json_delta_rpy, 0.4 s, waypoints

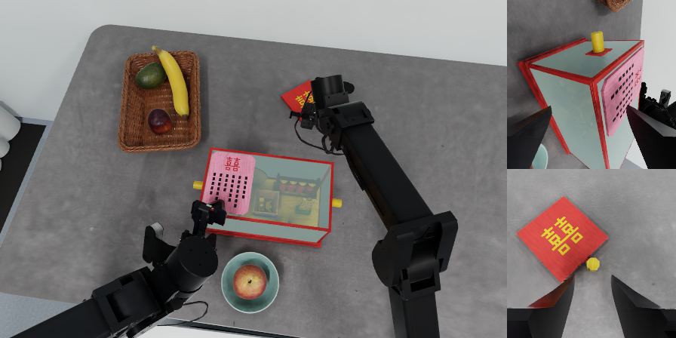R 594 -126 55, 57 -6 -82, -10 -100 0, 40. L 284 92 138, 75 -20 -63, 60 -17 78, 83. Camera 144 5 765, 38 4 -92, 11 -99 0

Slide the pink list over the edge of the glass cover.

{"right": {"position": {"x": 16.7, "y": -2.9, "z": -22.7}, "rotation": {"roll": 0.1, "pitch": -0.2, "yaw": 0.0}}, "left": {"position": {"x": 7.8, "y": -4.7, "z": -21.7}, "rotation": {"roll": -0.7, "pitch": -0.9, "yaw": -1.0}, "grip": 0.96}}
